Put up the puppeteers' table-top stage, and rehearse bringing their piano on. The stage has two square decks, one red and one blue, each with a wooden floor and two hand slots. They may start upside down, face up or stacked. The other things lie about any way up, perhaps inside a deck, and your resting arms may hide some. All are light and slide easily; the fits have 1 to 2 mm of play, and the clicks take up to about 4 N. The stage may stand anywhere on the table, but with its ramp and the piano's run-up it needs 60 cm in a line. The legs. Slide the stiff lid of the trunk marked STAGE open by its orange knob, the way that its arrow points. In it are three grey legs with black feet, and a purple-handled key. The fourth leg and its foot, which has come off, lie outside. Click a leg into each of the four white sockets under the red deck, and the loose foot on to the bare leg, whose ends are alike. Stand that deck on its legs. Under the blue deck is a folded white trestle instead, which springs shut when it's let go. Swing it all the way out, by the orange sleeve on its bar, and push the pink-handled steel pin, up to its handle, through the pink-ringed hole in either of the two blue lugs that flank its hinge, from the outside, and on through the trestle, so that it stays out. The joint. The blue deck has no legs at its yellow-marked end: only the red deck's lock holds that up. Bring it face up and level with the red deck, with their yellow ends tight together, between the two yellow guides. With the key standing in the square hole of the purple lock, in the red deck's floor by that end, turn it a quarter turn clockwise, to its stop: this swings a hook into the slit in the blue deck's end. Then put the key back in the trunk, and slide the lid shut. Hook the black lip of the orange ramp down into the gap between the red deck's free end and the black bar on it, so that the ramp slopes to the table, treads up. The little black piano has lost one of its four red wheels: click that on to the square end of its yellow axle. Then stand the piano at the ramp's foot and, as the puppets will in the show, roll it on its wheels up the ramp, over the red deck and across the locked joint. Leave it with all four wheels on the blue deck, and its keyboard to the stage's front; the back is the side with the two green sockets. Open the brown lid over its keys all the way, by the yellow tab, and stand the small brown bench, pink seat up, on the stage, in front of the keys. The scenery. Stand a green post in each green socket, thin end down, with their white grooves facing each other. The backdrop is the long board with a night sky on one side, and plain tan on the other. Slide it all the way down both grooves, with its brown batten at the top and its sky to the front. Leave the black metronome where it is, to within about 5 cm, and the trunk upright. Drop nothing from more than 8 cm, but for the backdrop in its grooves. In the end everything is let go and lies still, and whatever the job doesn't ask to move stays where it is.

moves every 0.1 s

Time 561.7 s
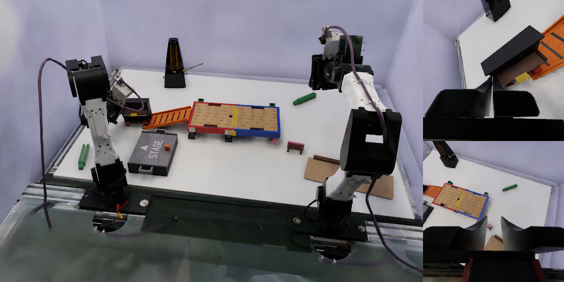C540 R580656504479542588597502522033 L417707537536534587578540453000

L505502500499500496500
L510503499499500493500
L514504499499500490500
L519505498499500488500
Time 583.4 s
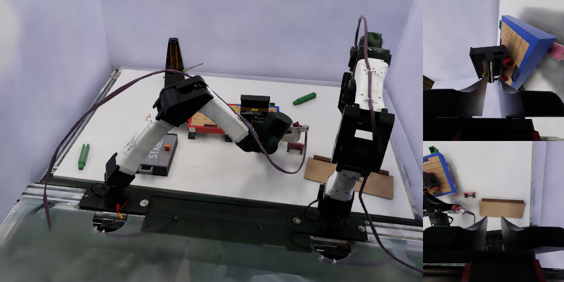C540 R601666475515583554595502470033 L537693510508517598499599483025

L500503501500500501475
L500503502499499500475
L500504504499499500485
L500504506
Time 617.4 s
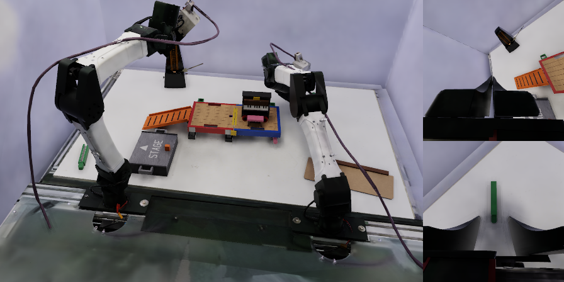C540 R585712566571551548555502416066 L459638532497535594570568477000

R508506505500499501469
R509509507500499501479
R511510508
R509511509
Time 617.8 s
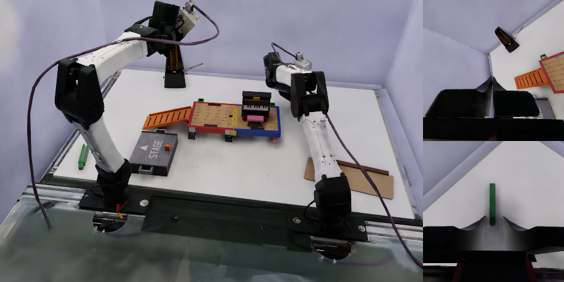C540 R587712566572551548555501416040 L459638532497535594570568477000

R508512510
R506514511
R505517511
R506519511
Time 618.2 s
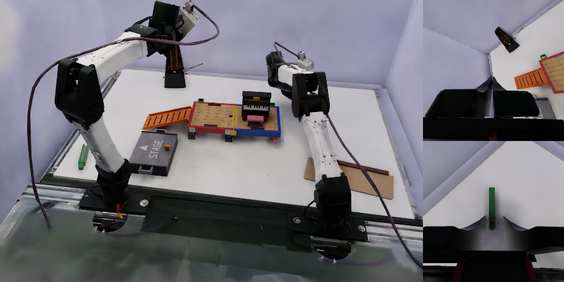C540 R590712568573550548554501416040 L459638532497535594570568477000

R504518509
R502516508501498503500
R500514507501498503500
R498514507501498503500
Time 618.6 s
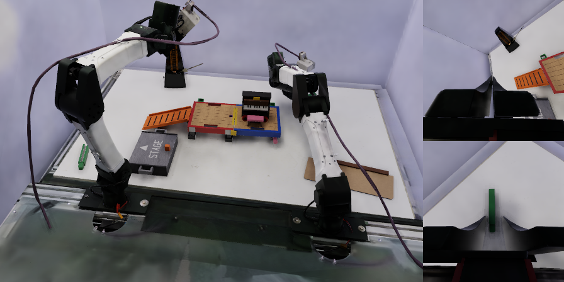C540 R591713568573549548554501416040 L459638532497535594570568477000

R498514506501498503500
R499514506501498503500
R499514505
R500513502
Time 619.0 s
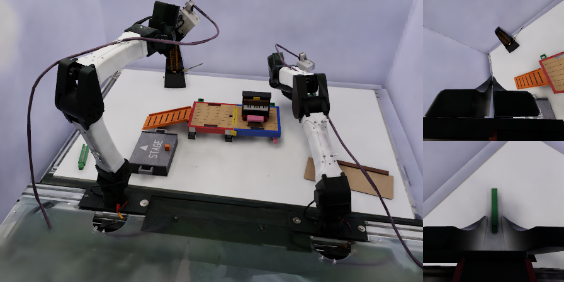C540 R590714570571550549555504417040 L459638532497535594570568477000

R501510500
R500506498
R500503498
R500502497
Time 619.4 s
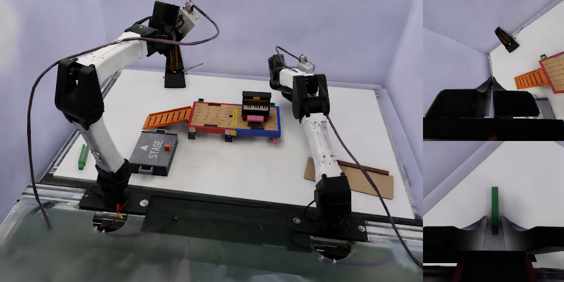C540 R590716570570551550556504417040 L459638532497535594570568477000

R500501498
R500500498
hold
hold
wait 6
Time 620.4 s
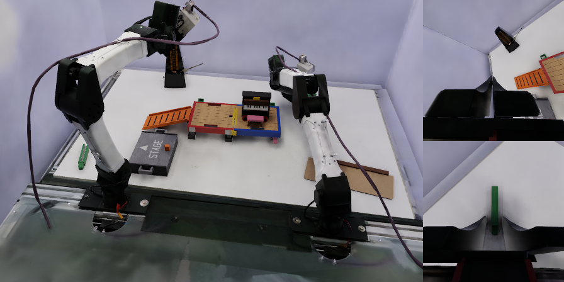C540 R590716570570551550556504417040 L459638532497535594570568477000

R500500498499500500460
R500500499499500500460
R500500499499500500475
R499500499499500500485
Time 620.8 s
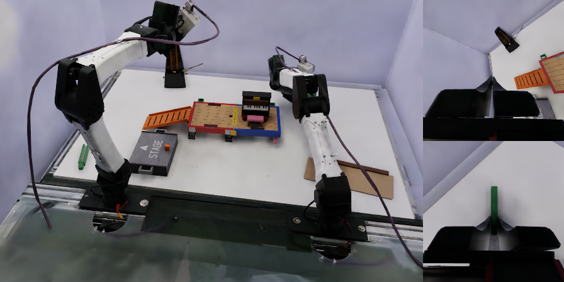C540 R591716570571551549556503417016 L459638532497535594570568477000

R499499499500500500485
R499500499500500500485
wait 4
R500489499 L500500500500500500530
R500479499 L500500500500500500530
R500469499501497505490 L500500500500500500525
R499459500504494509490
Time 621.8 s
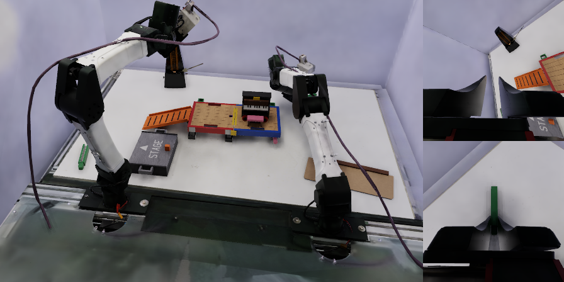C540 R591716569571551548556502417016 L459638532497535594570568477029

R495447500507489515490
R494435502512487520490
R491425504516486521490 L500501500497500495500
R485421507519486522490 L500501500494501490500
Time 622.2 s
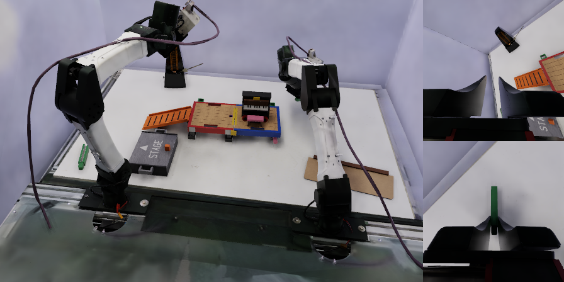C540 R590709564558563552561509422016 L459638532497535594570568477029

R484433510518488517490 L501501500493501489500
R476440507517487517490 L501499499492502485500
R473446502515487517490 L502499497491502482500
R474451499514488516490 L503500496491502482500
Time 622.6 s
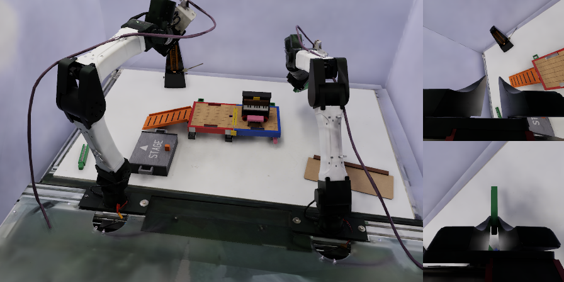C540 R584696560540567562567525430016 L459638532502542591576558471029

R471446498516489517490 L504501495490502481500
R468442496517490517490 L506503494490502481500
R463442493518489518490 L505504494489503481500
R459443491518489518490 L506504492489502481500
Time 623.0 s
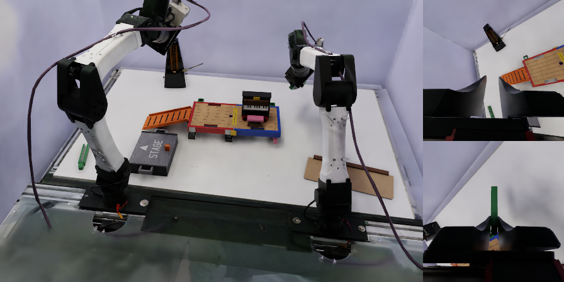C540 R578689554525570567568537436016 L459639531510548587583544466030

R457446490518489518490 L506503490490503480500
R453448490518489517490 L508503489490503480500
R451451489518490517490 L507504487490503480500
R452453488518490517490 L507503484490502480500
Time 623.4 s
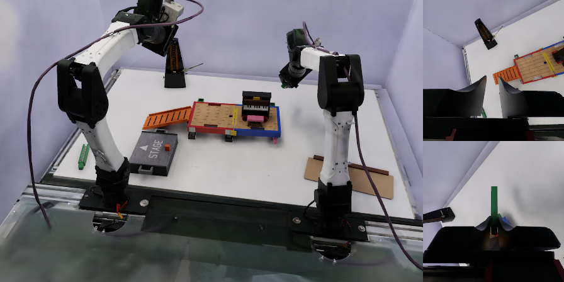C540 R567684545511569572567549444016 L459642529519554582588528462030

R453454487518491517490 L508502482490502479500
R454455487518491517490 L508502480490503479500
R453455488518491517490 L507503477490503479500
R453456487517491517490 L507506476490503480500
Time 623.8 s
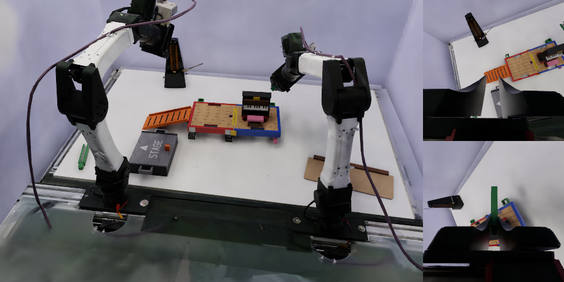C540 R556681536497566575564559451016 L461644526529556578591510459030

R453457487517491517490 L508508474489503480500
R453459485517491517490 L509509474489503480500
R453460485517491517490 L509509474489503479500
R452461484516491517490 L509509474489503479500
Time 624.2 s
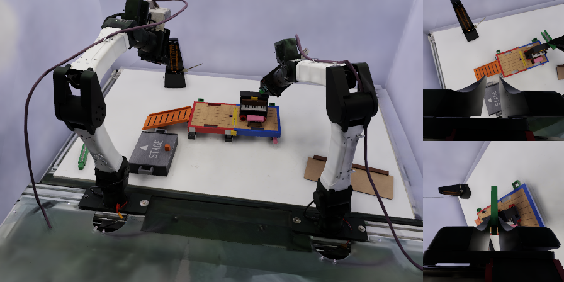C540 R544678528485561578560568458016 L462648521539558571590491458030

R452461484516492518490 L510507474490503479500
R452462482516492518490 L511505475491503479500
R453464481515491518490 L512503476492503479500
R453465480515491518490 L512501478493503479500
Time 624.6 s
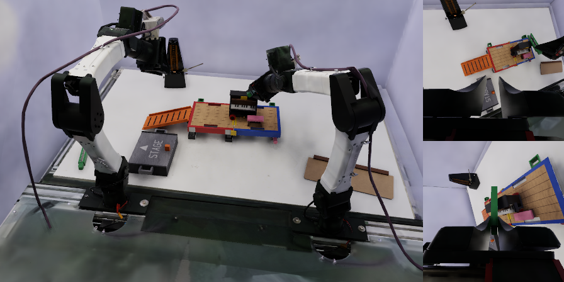C540 R534676520475555580555576465016 L463653515547559565588475459030

R454467480514491519490 L512501479493503479500
R453468478514490520490 L512501480493503479500
R453469477513490520490 L512500480492503479500
R453469476513490520490 L512499480493504479500
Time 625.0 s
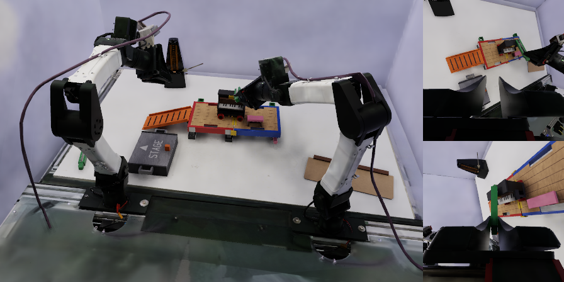C540 R521675511462546580547585474016 L465657509558555560581456462030

R453468476513489522490 L512499480492504478500
R453467475514488523490 L512500479492504477500
R458464479514489523490 L511498481493504479500
R457458480517488526490 L512497481492504477500
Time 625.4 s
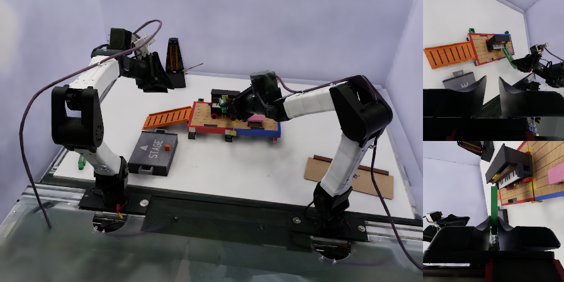C540 R509678501449539576538590480016 L466661504567550554572440466030

R456454481518487529490 L513496481491505475500
R459456481519486531490 L513497482490505473500
R462458483518485532490 L514496482489505472500
R470461488518484532490 L515493486489505471500
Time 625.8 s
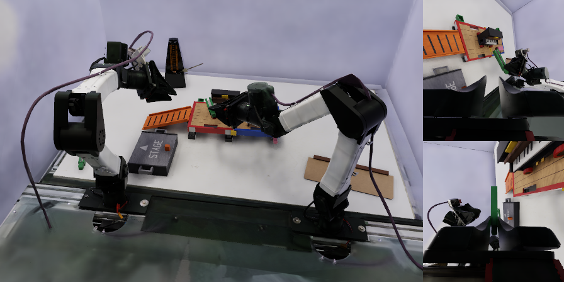C540 R500678495435522573522597489016 L469665499578540549557422474030

R477458491519483533490 L515490488489506471500
R483454492520482534490 L515486492490506471500
R488452492521482534490 L516485495490506471500
R494451494519486528490 L517484499490506472500
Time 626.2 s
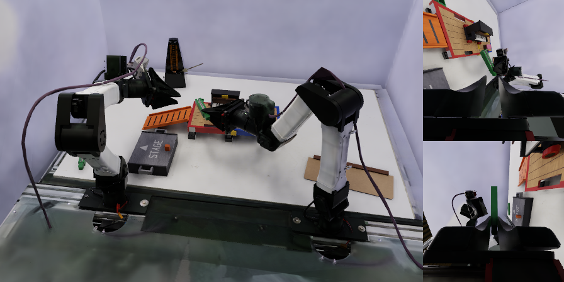C540 R495679495424503565501600496016 L472666498586525544535408483030

R497452492517490522490 L518485502489506473500
R498454490515493516490 L519484504493505480500
R499460492514495512490 L519483502498505486500
R499469494511496509490 L516482502501504492500
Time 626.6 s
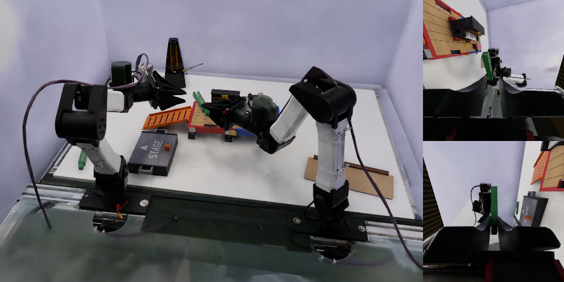C540 R494673494422491562490600502016 L478665499591513539518402490030

R499473495510497508490 L512487503502502495500
R500477496509497507490 L509494504
R500481498507498505490 L509496505
R500486500505499504490 L509497505
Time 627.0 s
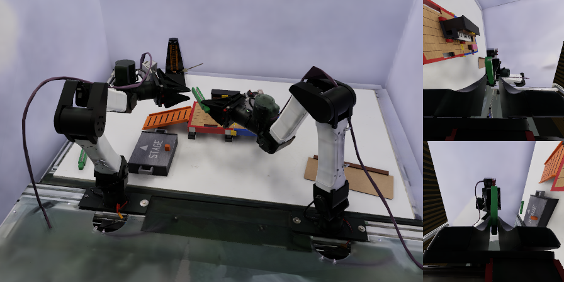C540 R494669492420485559486599506016 L480664500592510538515402489030

R500490502503500502490 L508497505
R500493503 L505497504
R500496503 L502495504
R499497502 L501495503
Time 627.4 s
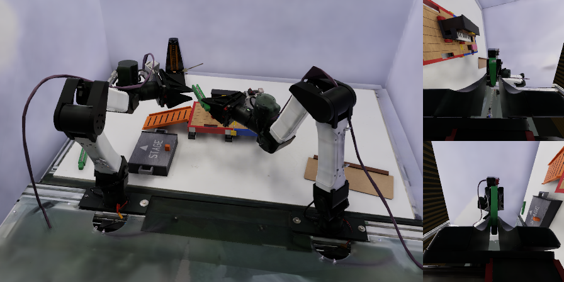C540 R494667492421482558484598508016 L482664500592510538515402489030

R499498502 L501495502
L501495502
L501495502
L501495501
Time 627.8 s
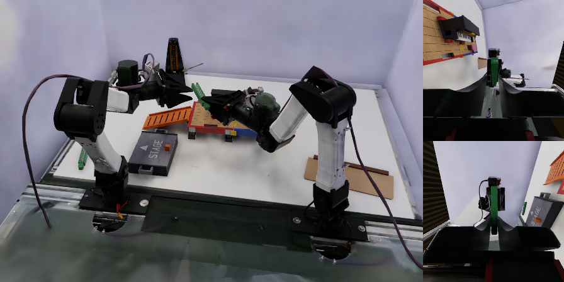C540 R494666493421481558484598509016 L482664501592510538515402490030

R500502500 L501495502
R500502500 L500495501
R500502500 L500495501
R500502500 L500497501
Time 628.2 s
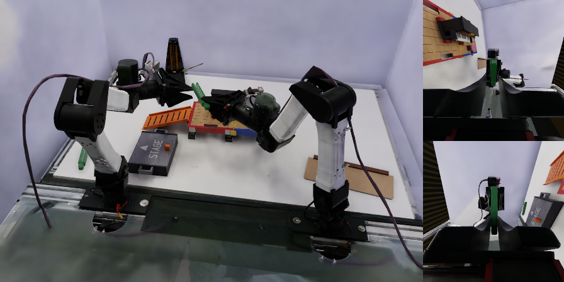C540 R494666493421481558484598509016 L482663501592509538514402490030

R500502500
R500502500
R500502500
hold
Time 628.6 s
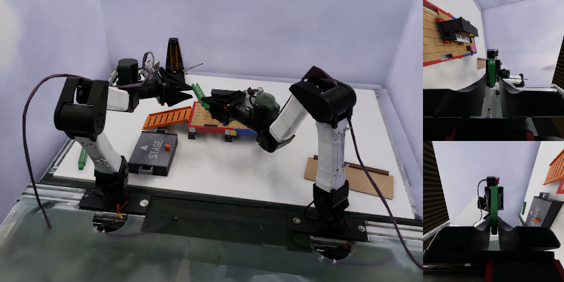C540 R494667493421482558484598509016 L482663501592509538514402489030

hold
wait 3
L505501502
L510502504
L513502506
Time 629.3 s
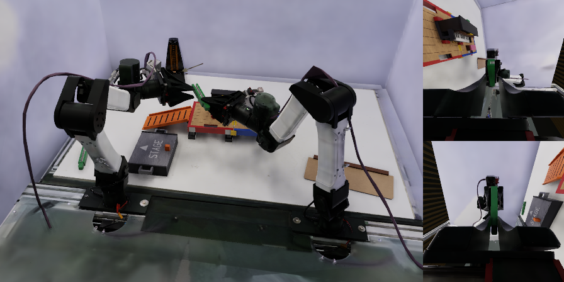C540 R494667493421482558484598508016 L484664501592509537514402489030

L512501507
L508499507
L507498506
L507499505
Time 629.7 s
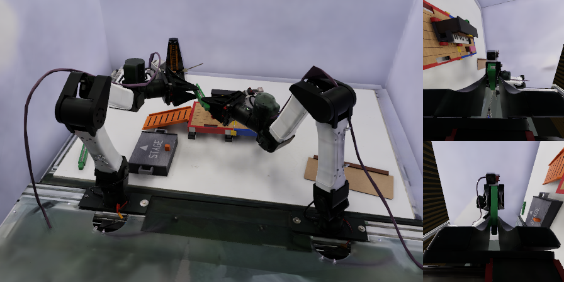C540 R494667493421482558484598508016 L487664503592510537514402489030

L509499505
L509500506
L506499505
L503499504
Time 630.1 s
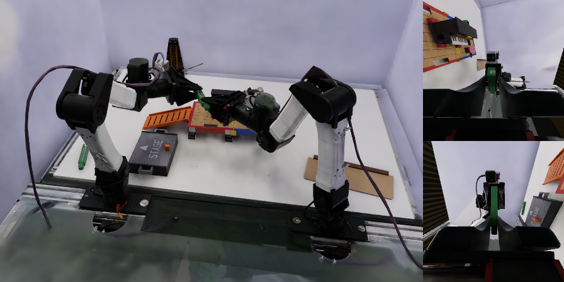C540 R494667493421482558484598509016 L489664504592510537515402490030

L500499502
hold
hold
hold
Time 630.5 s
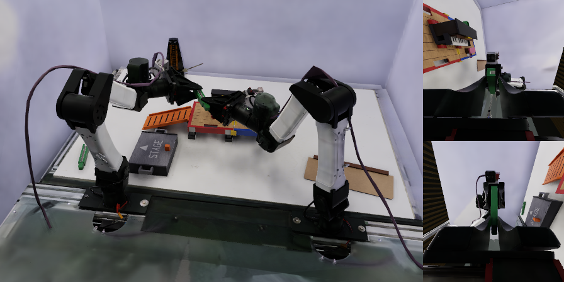C540 R494667493421482558484598509016 L489664504592509538514402489030

L500499500499499500471
L500499500499499500471
L500499500499499500482
L501500499500499500486
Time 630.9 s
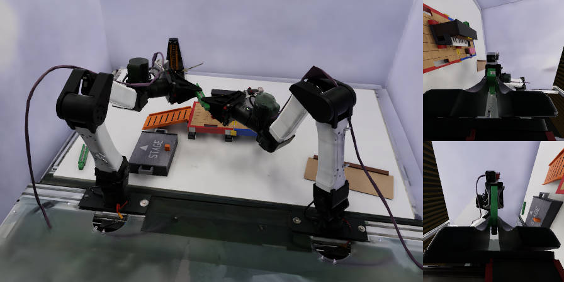C540 R494667493421482558484598509016 L489664504592509538514402490015

L500500500500500500486
L500500500500499500486
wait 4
R499500499500500500514
R499500499500500500513
R499500499500500500512
L499500498
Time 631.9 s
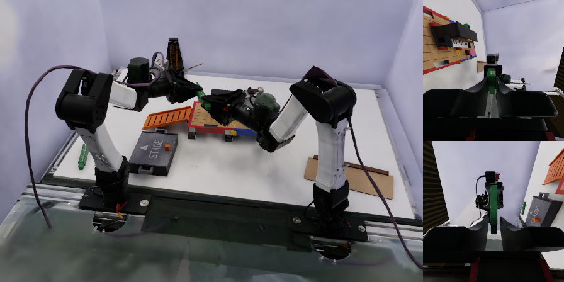C540 R494667493421482558484598509027 L490664505591509540515402489015

L499501497
L500501497
L499502498
R506501496 L499502498
R512502491 L499502498
R521505484 L500502498
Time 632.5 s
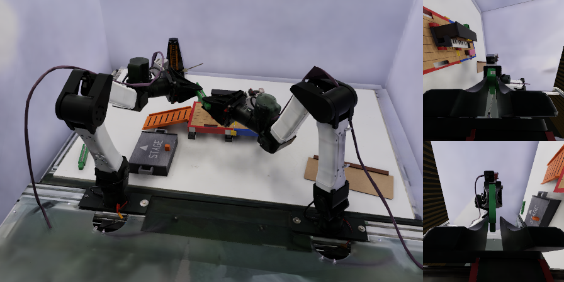C540 R495668491420483558485599508027 L490663505591509540515402489015

R528504477 L500502498
R523501484 L500502499503498505490
R514498491 L500502500507494509490
R504495496503499502500 L499502504511490515490
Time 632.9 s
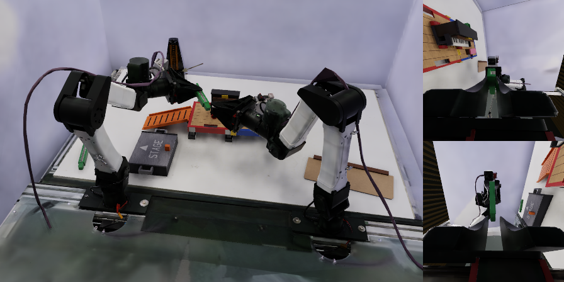C540 R501669488422484560486599508028 L490663503591511541518402488015

R502497496502498502500 L499502509515487518490
R502498497 L499505519516485521490
R502499497 L498505528517484522490
R501499497 L496506538519482524490
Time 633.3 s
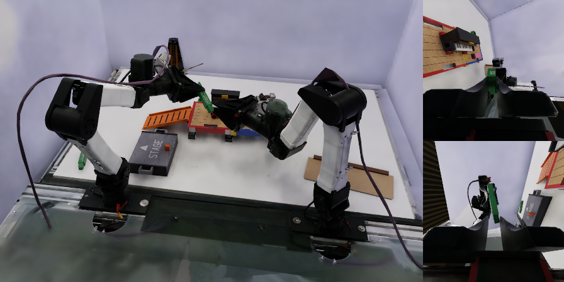C540 R503669489423483561486599509028 L492662503586517548531408477015

R498498495501498501500 L493510547519479525490
R496497493501497502500 L489513558520476527490
R494495491502496502500 L486516569521473528490
R493494489502494502500 L481519581523469530490
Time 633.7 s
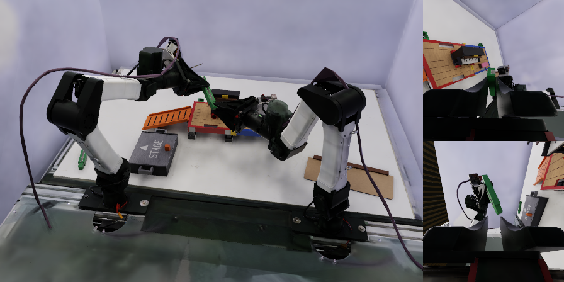C540 R503671489423484562486599508028 L494662510580521557545416468016

R495492492502496502500 L481520577521472530490
R502501505 L487506553517481521490
R505506511497505499500 L493495549518485519490
R504506511497505498500 L495491550520486518490
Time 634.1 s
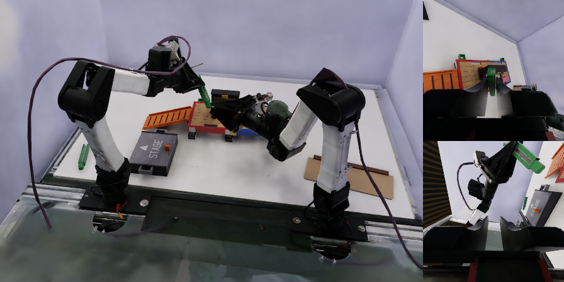C540 R501667484419479555482598511028 L490670528558530576571436471015

R503506509497504498500 L498490544517489514490
R503506509497504498500 L498492545518488515490
R503505508498504498500 L497490546519487517490
R503503507498503499500 L499487550522486519490
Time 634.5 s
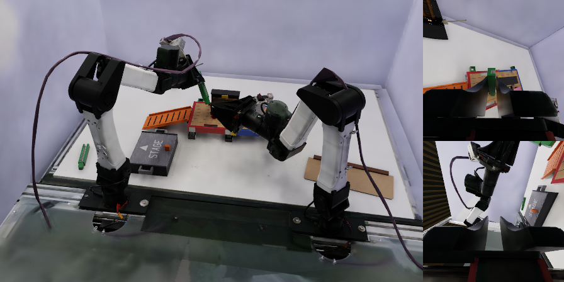C540 R501668486420481557483598509028 L490673538546529584582451472015

R502501504 L499488550523485520490
R501499502 L497491543523484521490
R500498500 L496491539524483521490
R499497500 L495491532524483521490
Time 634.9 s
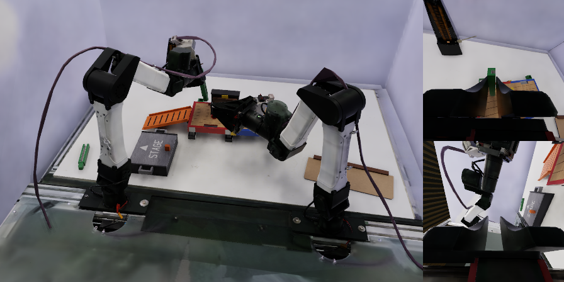C540 R502669487421483558484598508028 L490676548531524592593473475015

R499497499 L495491527524483520490
R499497499 L494492521523483519490
R499497499 L493493516521484516490
R499497499 L493494511518486513490
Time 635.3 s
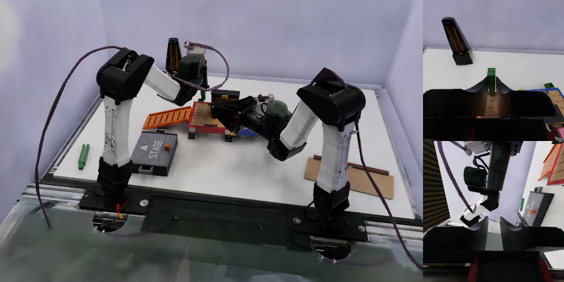C540 R502669487421483558484598508028 L491679552518512598598493483015

R500497500 L492496508513489508490
R499497500 L492499505509492505490
R499497499 L493504504506495503490
R500497499 L495509503504496503490
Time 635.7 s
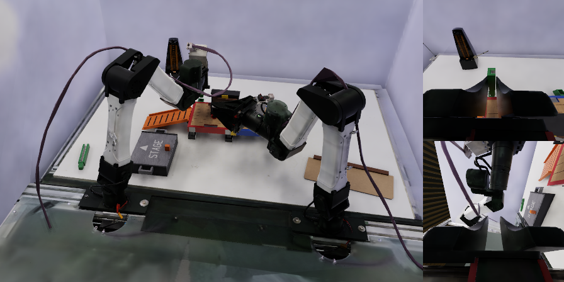C540 R502669487421482558484598508028 L490678554513505599599498488015

L497512502502497502490
L497512502501497502490
L497509501501497502490
L497506501502497502490
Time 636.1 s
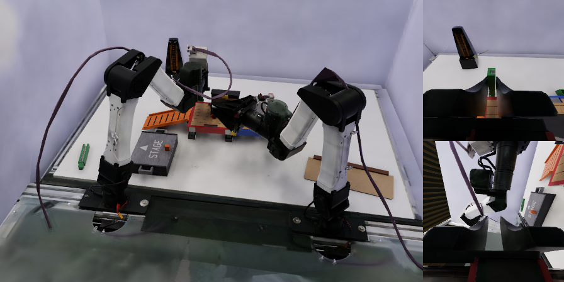C540 R502669487421482558484598509028 L490679554512504599599499488015

L497506501501497502490
L498507501501497502490
L498507501501498502490
L499506501
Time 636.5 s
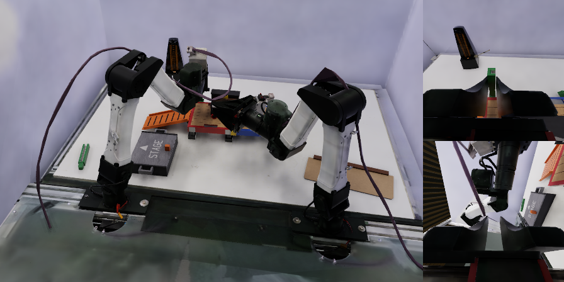C540 R502669487421482558484598509028 L489680554510504599599499490015

L499503500
hold
L500498500
hold
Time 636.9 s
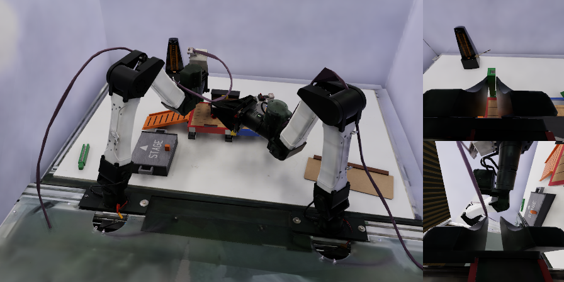C540 R502668487421482558484598509028 L489681554510503599600500490015

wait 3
L501503499501500500490
L502505499502499500490
L502504499
L501503500
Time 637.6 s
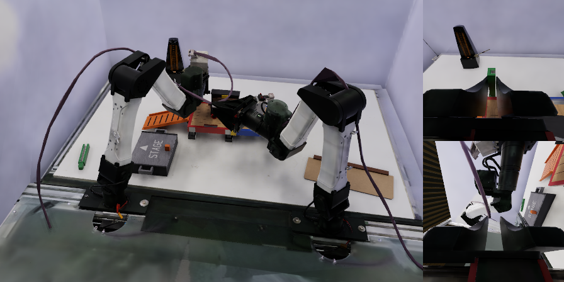C540 R502668487421482558484598509028 L490682554510502600600501490015

hold
L498498501
hold
hold
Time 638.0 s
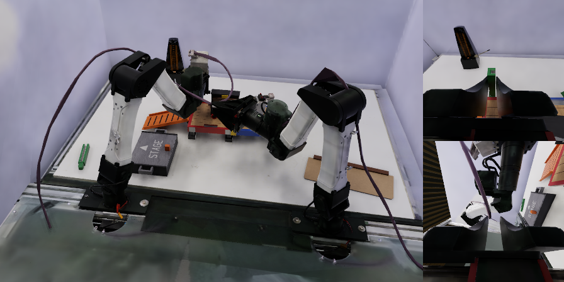C540 R502668487421482558484598509028 L490682554509501600600500491015

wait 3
L499502500
L499503500
L499504500
L499504500
